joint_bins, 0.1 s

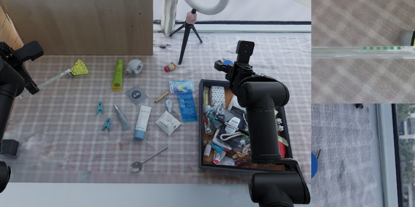R joints -39 -17 6 -70 -27 53 -12, 717 -330 54, 74 -9 -67, -12 -99 0, 79. L joints -60 39 -39 -55 -41 40 -89, 582 456 80, 11 8 -99, -80 -58 -13, 12. Camera 155 3 863, 42 -2 -91, -1 -100 2

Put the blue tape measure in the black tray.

128 128 128 128 127 127 127 190 128 128 128 128 128 128 128 0
